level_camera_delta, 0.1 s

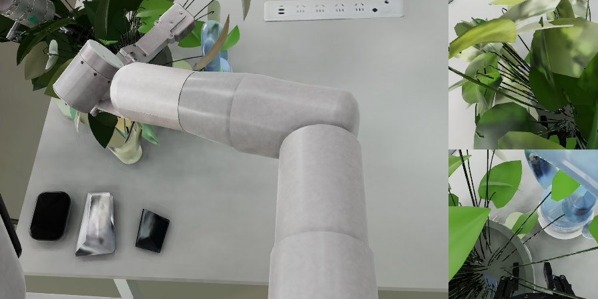R -216 745 527, 14 86 50, 68 28 -68, 35. L -332 742 639, 44 88 19, 66 -17 -73, 36. Camera 857, -11 88 47, 99 13 0

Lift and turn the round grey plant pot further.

R500500500500500500496 L500500500500500500496
